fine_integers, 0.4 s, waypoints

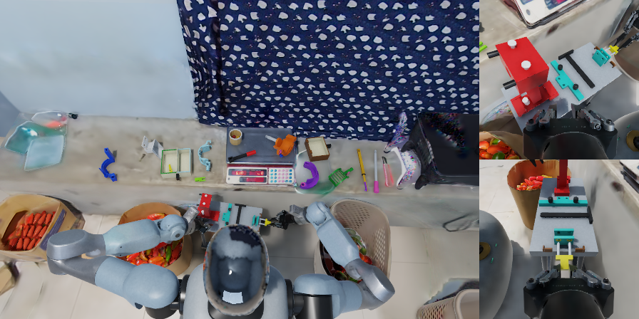R 400 -142 -73, 8 65 -76, 99 -12 0, 16. L 361 150 8, 37 -37 -85, -66 -75 4, 29. Camera -88 -12 1334, 52 2 -85, 4 -100 0
40016,-14233,-7336,-19271,-17176,-7144,1562,36083,14972,756,26501,-9811,7185,2890

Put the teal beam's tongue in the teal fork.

40024,-14220,-7328,-19264,-17175,-7131,0,34582,11569,-745,28253,-6282,7676,2974
